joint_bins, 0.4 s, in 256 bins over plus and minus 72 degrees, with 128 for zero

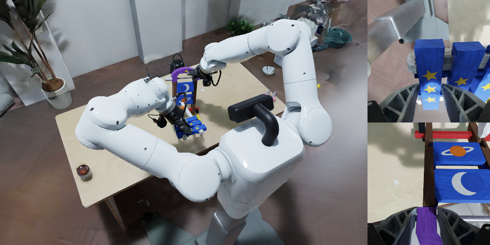R joints 45 -80 -68 -92 8 -10 22, 568 -117 237, 51 4 -86, 17 98 14, 24. L joints -42 -48 53 -111 103 -20 53, 299 58 231, -27 -47 -84, 96 -12 -24, 26. Camera -277 364 1099, 56 -27 -78, -43 -90 0

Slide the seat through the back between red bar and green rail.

126 125 125 136 112 112 122 0 137 120 114 124 110 114 111 0
